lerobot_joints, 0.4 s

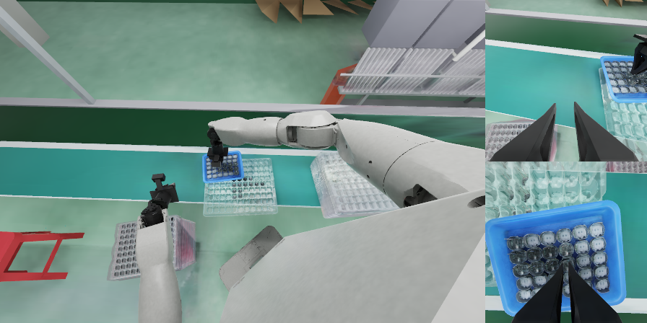R joints -47 -27 76 54 19 28 69, 579 -137 68, -26 21 -94, 62 78 0, 8. L joints 1 19 -20 -90 8 34 15, 592 118 143, 65 -39 -65, -52 -86 0, 29. Torso joints -158. Base. Head -38 63. Camera 185 10 900, 35 -27 -89, -62 -78 -1
{"right_j1.pos": -47.2, "right_j2.pos": -27.2, "right_j3.pos": 75.7, "right_j4.pos": 54.4, "right_j5.pos": 19.4, "right_j6.pos": 28.1, "right_j7.pos": 68.9, "right_grip.pos": 9, "left_j1.pos": 1.1, "left_j2.pos": 18.8, "left_j3.pos": -19.8, "left_j4.pos": -90.1, "left_j5.pos": 8.2, "left_j6.pos": 34.2, "left_j7.pos": 14.9, "left_grip.pos": 32, "t1.pos": -157.9, "forward.pos": 0.0, "left.pos": 0.0, "turn_left.pos": 0.0, "pan.pos": -37.8, "tilt.pos": 63.1}

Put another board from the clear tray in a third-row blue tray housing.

{"right_j1.pos": -47.1, "right_j2.pos": -26.8, "right_j3.pos": 75.8, "right_j4.pos": 53.9, "right_j5.pos": 19.5, "right_j6.pos": 28.3, "right_j7.pos": 68.7, "right_grip.pos": 0, "left_j1.pos": 1.1, "left_j2.pos": 18.8, "left_j3.pos": -19.8, "left_j4.pos": -90.1, "left_j5.pos": 8.2, "left_j6.pos": 34.2, "left_j7.pos": 14.9, "left_grip.pos": 33, "t1.pos": -157.9, "forward.pos": -0.1, "left.pos": 0.0, "turn_left.pos": 0.0, "pan.pos": -37.8, "tilt.pos": 63.2}
